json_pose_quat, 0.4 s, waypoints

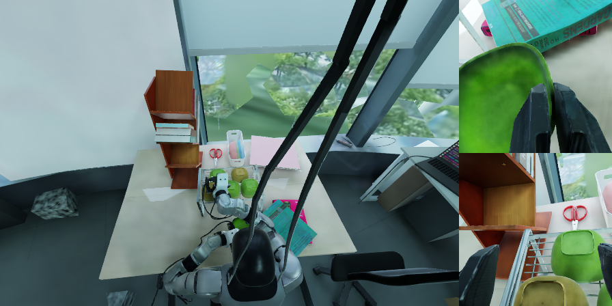R 400 117 285, 95 25 -21, 19 -95 -26, 69. L 206 -10 97, 31 -88 -37, -94 -22 -25, 4. Camera -115 66 1021, 67 -3 -74, -6 -100 -1
{"right": {"position": [0.400, 0.117, 0.285], "rotation": [0.164, -0.779, 0.007, -0.605], "gripper": 0.069}, "left": {"position": [0.206, -0.010, 0.097], "rotation": [0.258, 0.602, -0.567, 0.499], "gripper": 0.004}}

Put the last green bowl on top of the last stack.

{"right": {"position": [0.342, 0.039, 0.346], "rotation": [0.387, -0.649, 0.093, -0.649]}, "left": {"position": [0.220, 0.014, 0.186], "rotation": [0.381, 0.561, -0.399, 0.617], "gripper": 0.000}}
